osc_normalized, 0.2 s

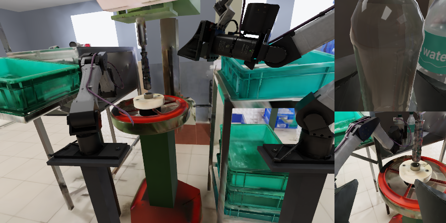R 164 0 275, 50 84 23, 87 -50 -6, 86. L 590 595 131, 59 76 28, 78 -62 1, 68. Camera -404 -5 277, 93 15 -34, 13 -99 -7

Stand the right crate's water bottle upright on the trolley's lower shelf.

[0.000, 0.000, 0.000, 0.000, 0.000, 0.000, -0.99, 0.002, 0.001, -0.022, -0.004, 0.003, 0.001, -0.14]
